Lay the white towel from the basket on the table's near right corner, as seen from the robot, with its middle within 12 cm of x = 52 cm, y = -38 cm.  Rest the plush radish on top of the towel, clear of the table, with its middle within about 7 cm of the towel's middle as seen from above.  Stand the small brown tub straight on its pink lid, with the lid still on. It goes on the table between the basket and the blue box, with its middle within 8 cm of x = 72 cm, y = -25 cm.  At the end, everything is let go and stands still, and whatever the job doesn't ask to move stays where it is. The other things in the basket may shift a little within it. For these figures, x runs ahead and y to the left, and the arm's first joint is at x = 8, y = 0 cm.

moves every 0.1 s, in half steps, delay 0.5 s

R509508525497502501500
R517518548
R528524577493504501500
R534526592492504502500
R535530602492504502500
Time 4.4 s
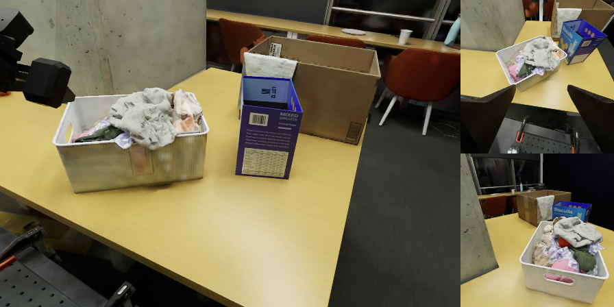C533 R429554370523563574595503469086

R537532603492504502500
R537532603492504502500
R538530604492504502500
R536532600490504501500
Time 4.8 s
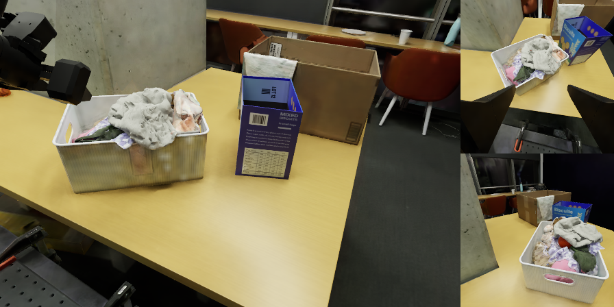C533 R432557378523566572595502467086

R533528596492504502500
R528522577494504503500
R523516561495504502500
R512508532
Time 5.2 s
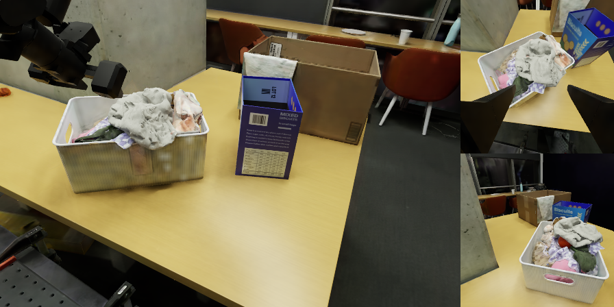C533 R440565401524571566593501465086

R504502509
hold
hold
hold
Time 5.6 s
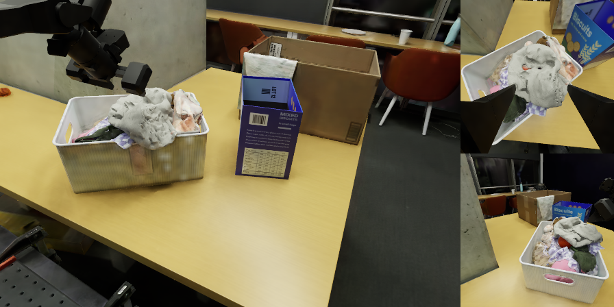C533 R446571419524576561592501462086

hold
R502522513499500502500
R504544525496500503500
R504556525494500503500
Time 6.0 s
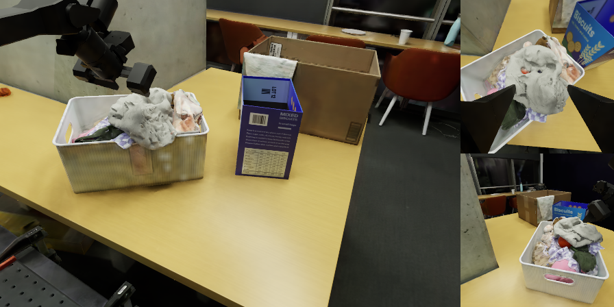C533 R447573421525576560592500461086

R501554519494500503500
R500544509495500502500
R501542503495500502500
R499524502
R499510502
R500506500497498501460
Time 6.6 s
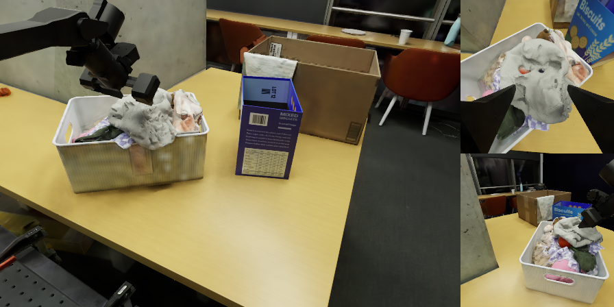C533 R448581425524578557592500461086

R498504499497500501460
R498506499500500500460
R498510499497500501460
R500508500497498501460
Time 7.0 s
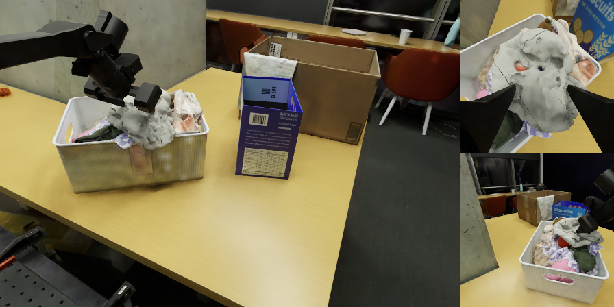C533 R448586426524580556592500461086

R500504500500498500460
R500506500500500500460
hold
hold
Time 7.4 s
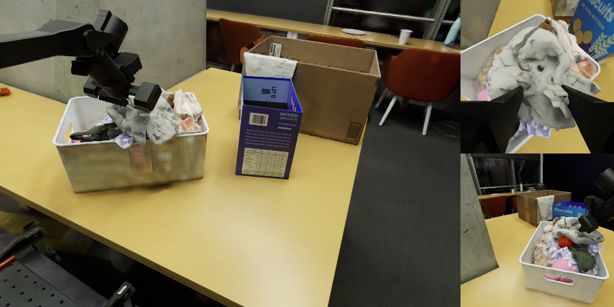C533 R448586426524580556592500461057

hold
R500468500508500498490
R500434500516500493490
R519402486524506490490
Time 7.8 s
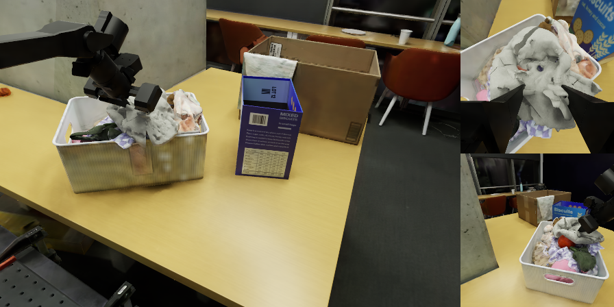C533 R448586426524579556592500461057

R538382473527512488490
R573418447518524492490
R595454427507532495490
R606486417500536500490
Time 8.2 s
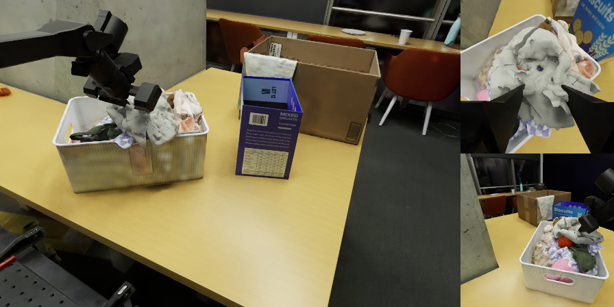C533 R448586425524579556592500461057

R607490415500536500490
R607490415499536502490
R607494415499536502490
R604498416499536502490
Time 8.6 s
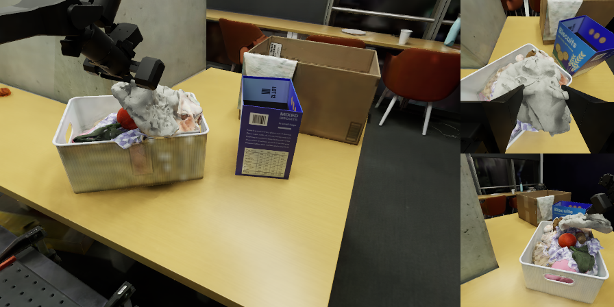C533 R457567419535568564588500452057

R604508416499536502490
R601520417499536502490
R599532420498534503490
R595546424498532503490
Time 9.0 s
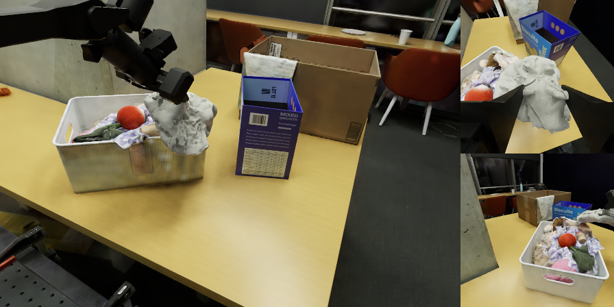C533 R479566402549570552573500432057

R590556429498532503490
R584568432498530503490
R580576435498528503490
R571582443499524502490
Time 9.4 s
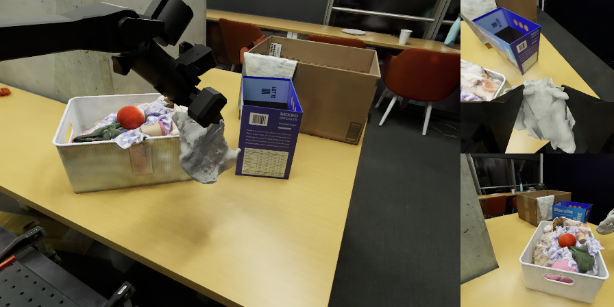C533 R499570385559572538554500416057

R562584450501520503490
R546582466502514501490
R531584476500512500490
R516582488500506500490
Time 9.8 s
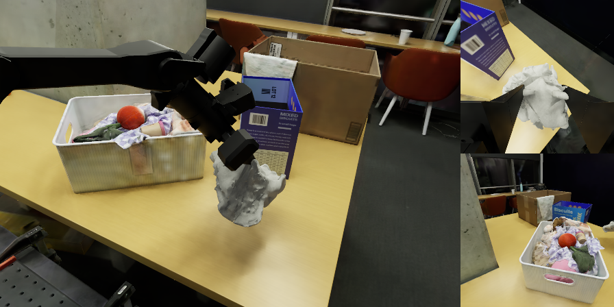C533 R514581372562574524537499407057

R505578498
R503570502
R502566501
R500536500
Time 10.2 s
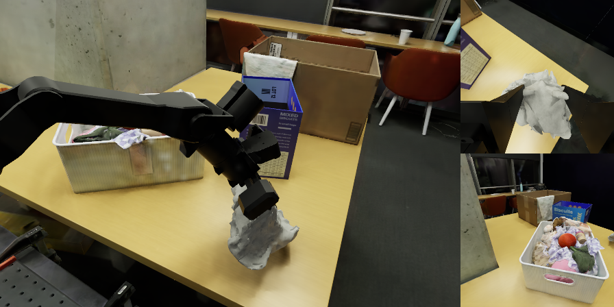C533 R527602361563576514523499403057

R499520497
R499506497499502502530
R499506497499502502530
R497510496498500503528
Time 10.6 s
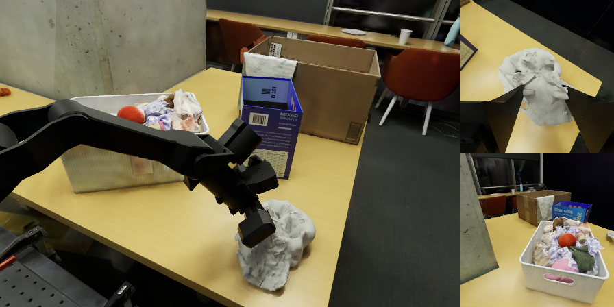C533 R528616360564575514522500402057

R497508496499500502508
R499508497
R498506499
R498506499
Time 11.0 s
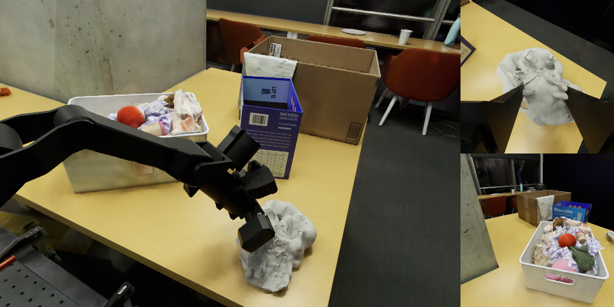C533 R528618360565574514522500402058

R498506499
R499506497
R499504497
R499504497
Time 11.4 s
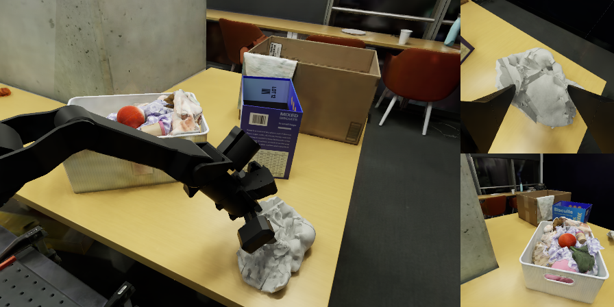C533 R528619360565574514521499402087

R499506497
R501504498
R501504498
R499504497
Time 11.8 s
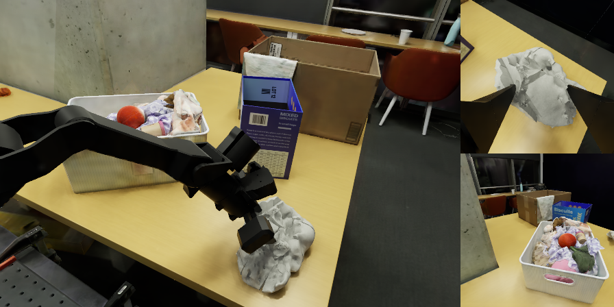C533 R528619360565575514521499402087

R495474497
R491442495
R478404502
R469380510501496498500
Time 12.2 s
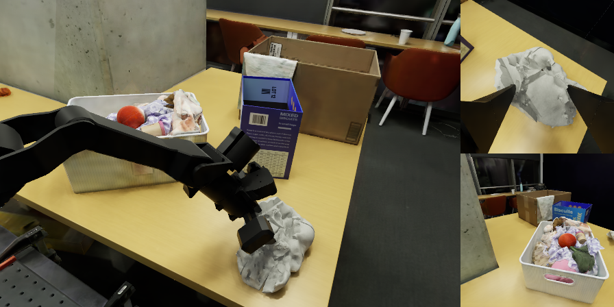C533 R528619360565575514521499402087

R446390527501490498500
R428404540501486498500
R411422553501482498500
R406432558501480498500
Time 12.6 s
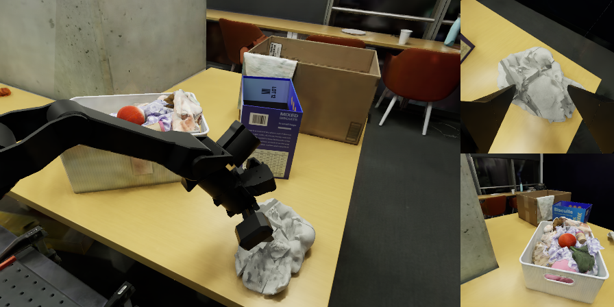C533 R526614359563577513521499402087

R404440561501480498500
R403442563501480498500
R402446565501480498500
R401454566501480498500
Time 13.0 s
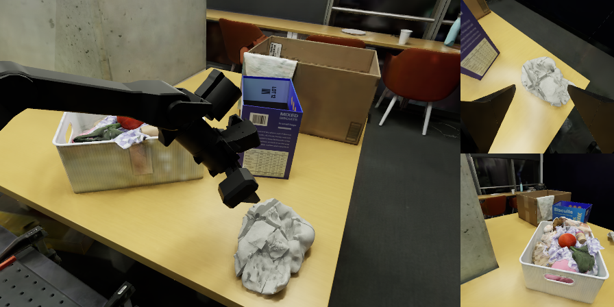C533 R517596364562576517527499404087

R401466571502480497500
R401472575504480497500
R402482578504480497500
R402490578504480497500
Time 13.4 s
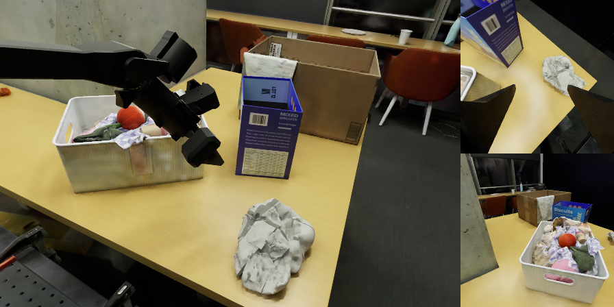C533 R496583378559576526542499409087

R402500581502480497500
R403504583504480497500
R406508583504480497500
R405510580504480497500
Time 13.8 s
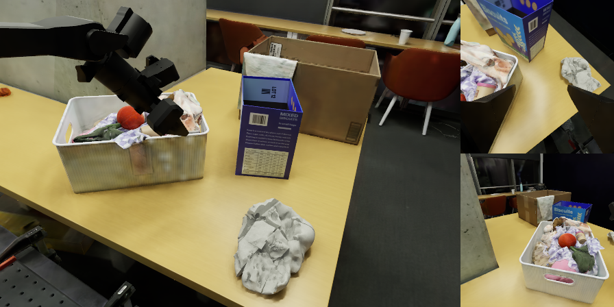C533 R476578393556575535555499416087

R407508581504482497500
R408508579504482497500
R426506564504486497500
R442504550504488497500
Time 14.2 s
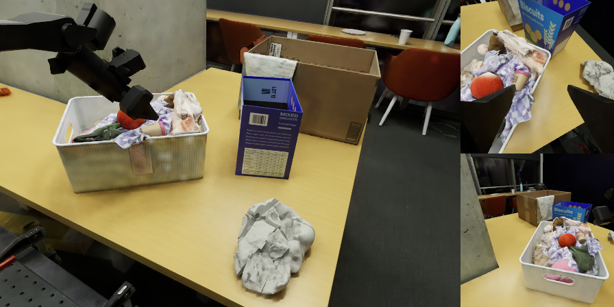C533 R456579409551574544566498425087

R474498527503494499500
R491496509
R502494501
R502492501
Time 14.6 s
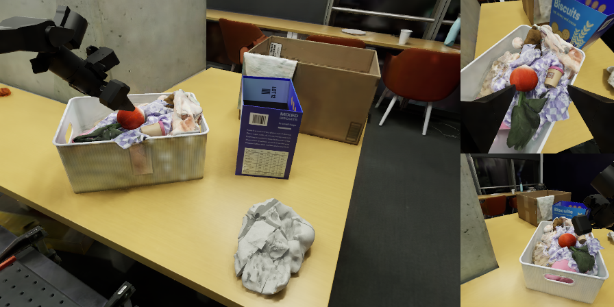C533 R440582424546573550575499434087

R499492502
R502494501
R502496501
hold
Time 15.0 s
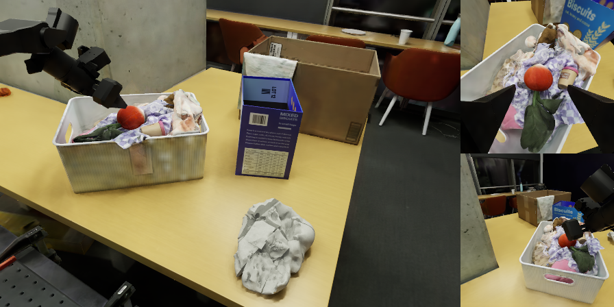C533 R432584430544572553578498438087

hold
hold
hold
R508516514500496500500
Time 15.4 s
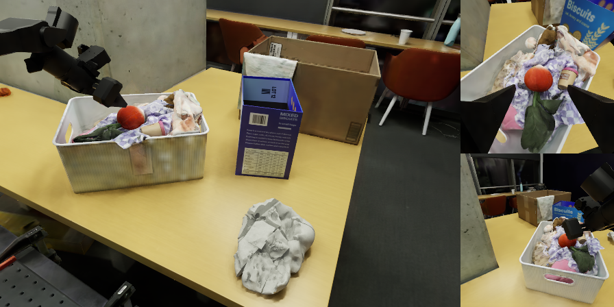C533 R432583430544572554578499438087

R518532529500492500500
R522540535500490500500
R518544533500490500500
R515540527
R512540523
R513536518
R510536515
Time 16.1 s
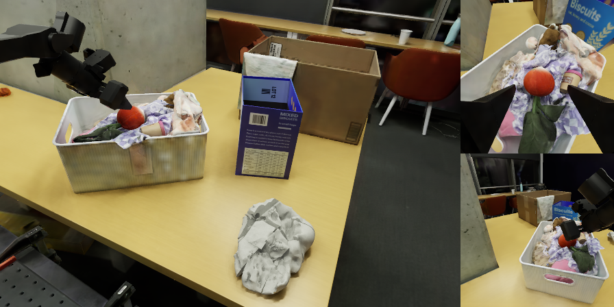C533 R435587433542572555580499440087

R507522508
R503510504
R499500502500500500460
R499498502500500500460
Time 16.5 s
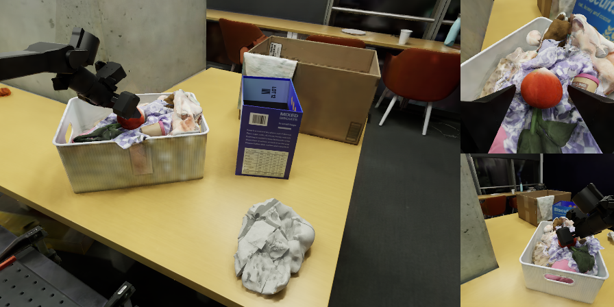C533 R438594438540572556582499443087

R500502500498500499460
R500500500500500500460
R500502500500500500460
R500500500500500500460
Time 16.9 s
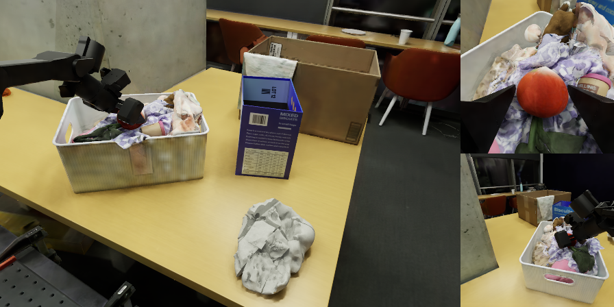C533 R439599440540572556582499442079

hold
hold
hold
hold
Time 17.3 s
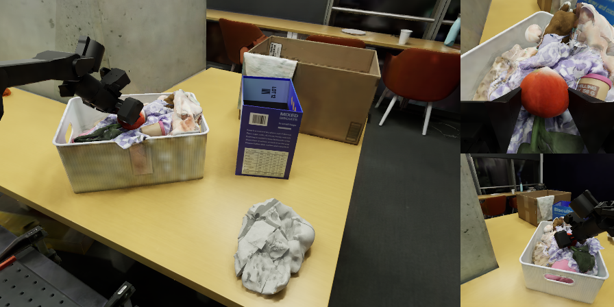C533 R439599440540572556582499443054

R500468500507500495490
R501436498515500490490
R524408481518500487490
R545398465518500487490
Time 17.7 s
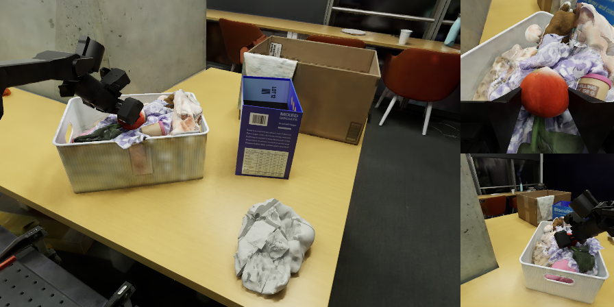C533 R439599440540572556582499443054

R574432441507504495490
R590464424499504502490
R596484418493504505490
R599486417493504505490
R599486417493502505490
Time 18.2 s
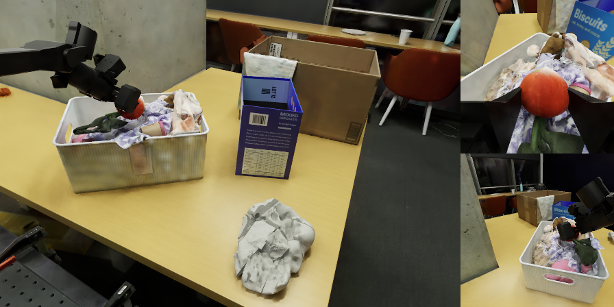C533 R441586438544564563582499443054

R596490418493502505490
R600496418494504503490
R598502422495504504490
R600512423496504503490
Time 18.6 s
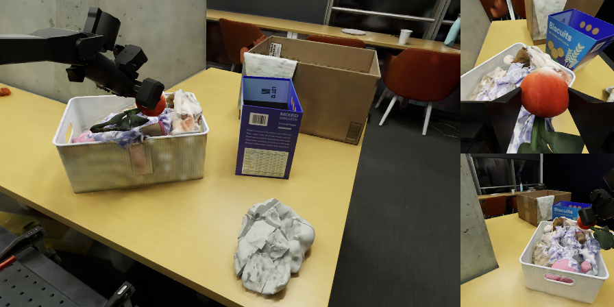C533 R457579425546564562580500441054

R600516423496504503490
R601526426
R601530430499502502490
R600540432500504500490
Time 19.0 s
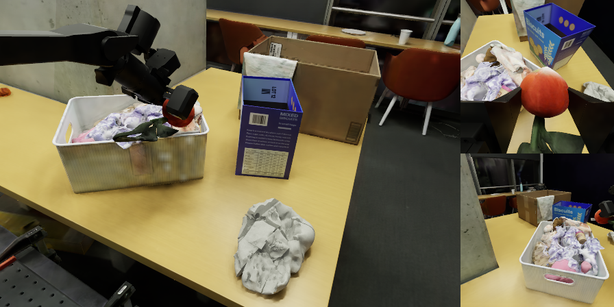C533 R477576409545568557579500438054

R601544433
R599548436501504498490
R597548437
R586554445502504501490
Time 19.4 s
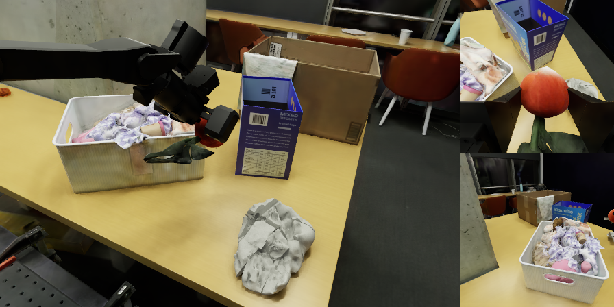C533 R499580392545571555577501436054

R575558455
R554566473
R539568483
R524568495
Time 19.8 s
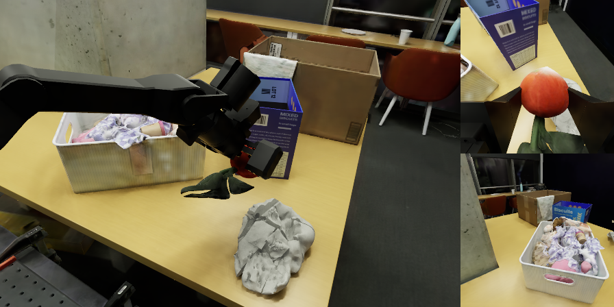C533 R519590378546571554575501434054

R517568498
R512562500
R511560501
R504538500
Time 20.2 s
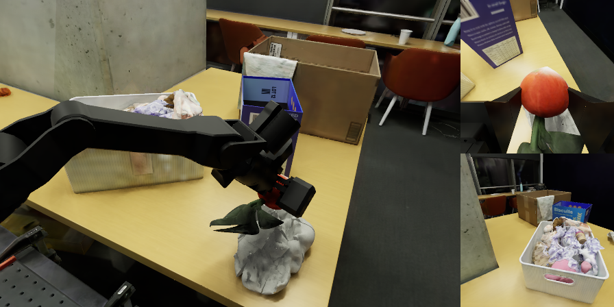C533 R533602370546571554574503433054

R501518498
R499510497
R497510498
R497510498
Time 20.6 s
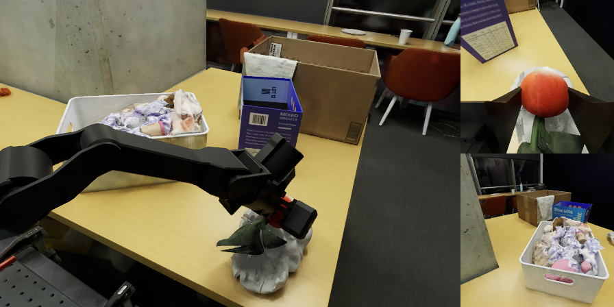C533 R535614369546570554574503433054

R497510498
R498508499
R498508499
R498508499499502502533
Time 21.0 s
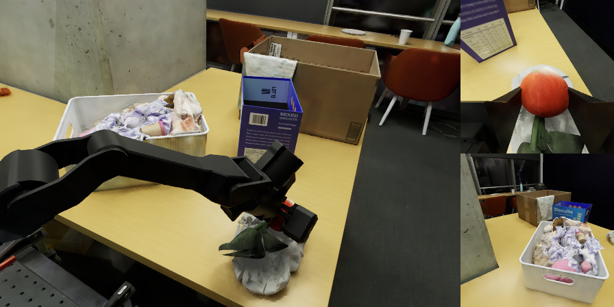C533 R536617370547569555575502433054

R498506499500502500533
R498508499500500500530
R500502500500500500509
R493462492
R486434483
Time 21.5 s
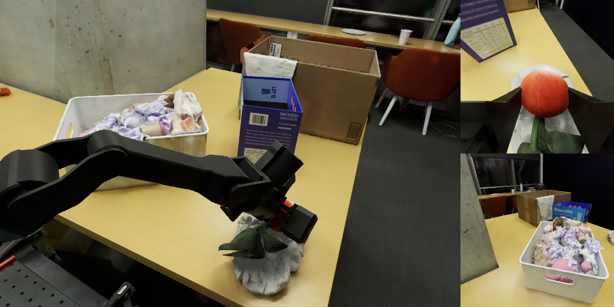C533 R536617370547569555575502433054

R466404488
R447390493498502499500
R419406519496504503500
R403422538496506503500
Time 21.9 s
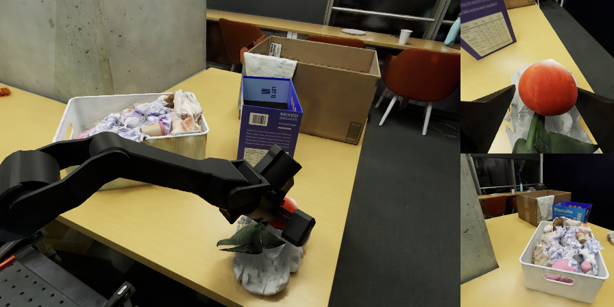C533 R535618369546570554574502433087

R394442551495506504500
R393444553495506504500
R392452554495508504500
R391458561496506503500
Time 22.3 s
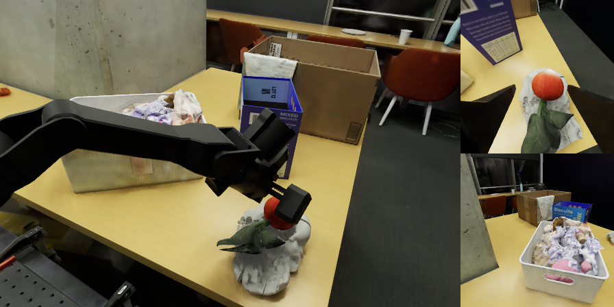C533 R528600368547571553574502433087

R391470565496506503494
R390476569498506503494
R393488573498506503495
R394498576498504503500
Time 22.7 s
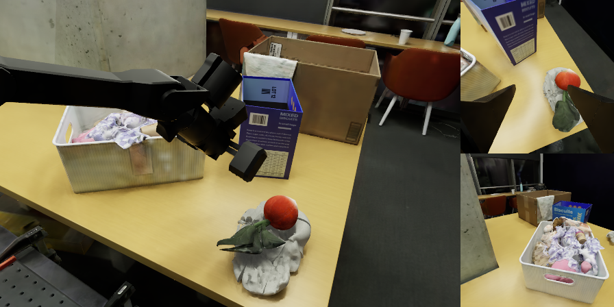C533 R510589376547574549572501430087

R397512578496504503490
R398518581497504501495
R401522580499502502490
R402522578499502502500
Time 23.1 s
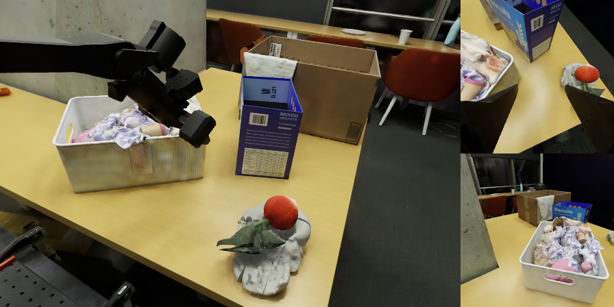C533 R485582391547576544568500427079

R421516564499504502492
R438514550
R469506526
R492500510
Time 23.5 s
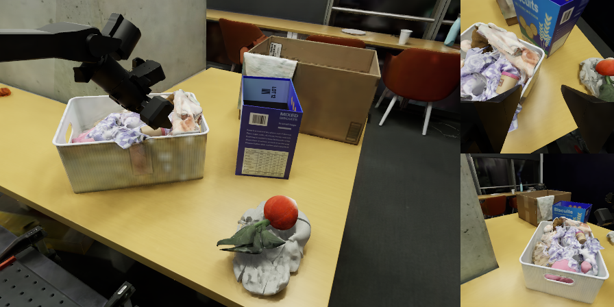C533 R465584407547578541567499425066

hold
hold
hold
hold
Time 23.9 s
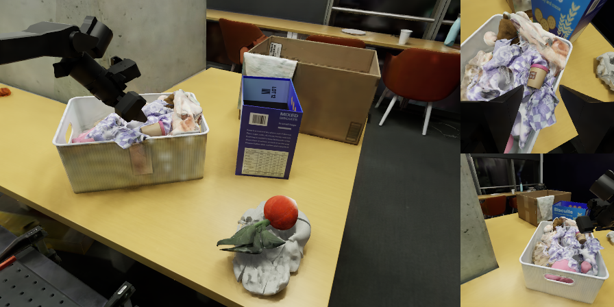C533 R450588419547579539565499424059

hold
R514516512501498498500
R524532527502498497500
R530544533505498496500
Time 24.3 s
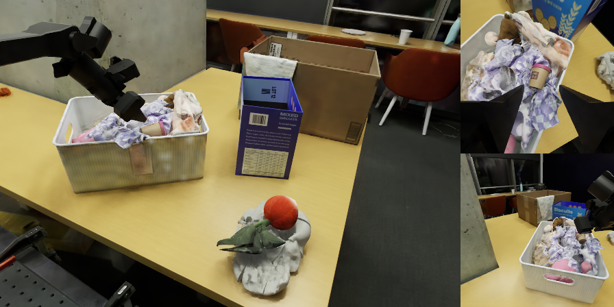C533 R450588420548579539565499424059

R526544531505500496500
R520540522
R511540513501504498500
R506536506501506498500
R502534501501508498500
R500522500
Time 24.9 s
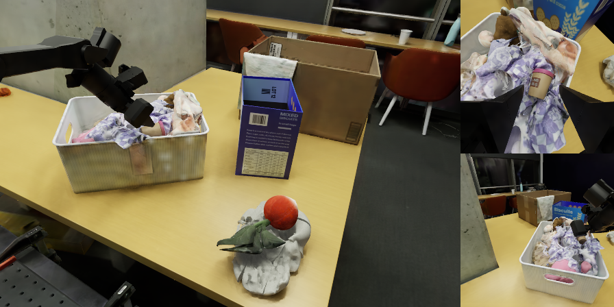C533 R454594424549577541566499425059

R500506500
R498504499499500502460
R501504498499500502460
R500502500500500500460
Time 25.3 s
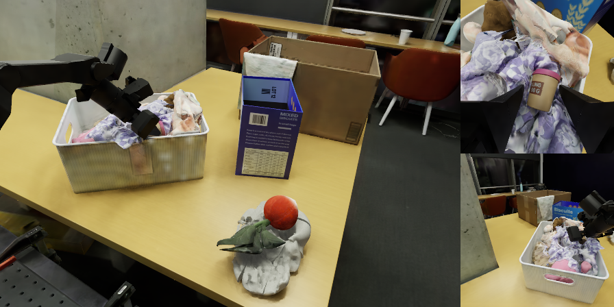C533 R456602426551575541564498423059

R498502499500500500460
R501502498500500500460
R500500500500500500460
hold
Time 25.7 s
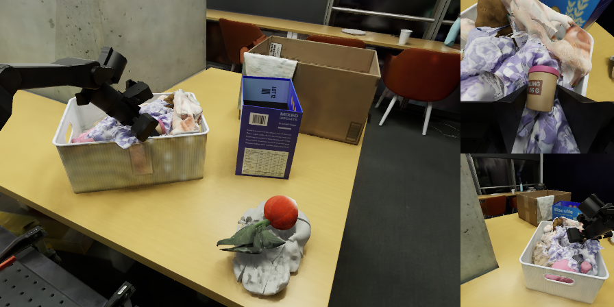C533 R456603426552575540563498422043

hold
hold
R500468500502496497490
R500436500506492494490
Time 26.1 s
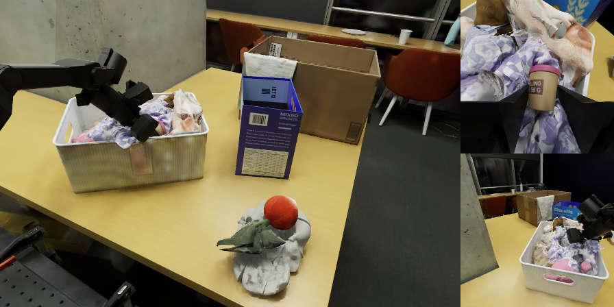C533 R456604426552575540563498422041

R507396499515492494490
R515374497524496497490
R546400482543522522490
R571436471557544545490
R584474464562556562490
R584492464560558565490
R580496467558558569490
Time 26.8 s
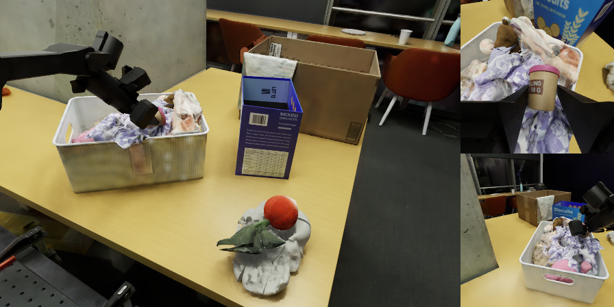C533 R457591427552571547566501425041

R583496466557558571490
R583496466554556571490
R583500466551556572490
R578512470549556576490
